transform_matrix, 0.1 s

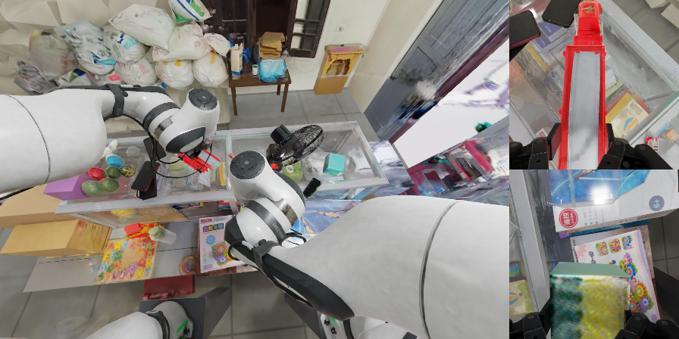R 343 -6 134, 4 -4 -100, -99 12 -4, 72. L 594 208 163, 23 30 -93, 78 -62 -1, 54. Camera 152 -1 767, 50 -2 -87, -5 -100 0
right matrix: -0.122 -0.992 0.040 0.343 -0.992 0.120 -0.038 -0.006 0.033 -0.045 -0.998 0.134; gripper: 0.072
left matrix: 0.579 0.782 0.230 0.594 0.723 -0.623 0.298 0.208 0.377 -0.006 -0.926 0.163; gripper: 0.054

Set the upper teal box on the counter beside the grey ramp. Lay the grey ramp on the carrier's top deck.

right matrix: -0.128 -0.992 -0.003 0.414 -0.992 0.128 -0.004 0.028 0.004 0.002 -1.000 0.100; gripper: 0.032
left matrix: 0.601 0.783 0.159 0.595 0.757 -0.622 0.202 0.208 0.257 -0.001 -0.966 0.179; gripper: 0.055
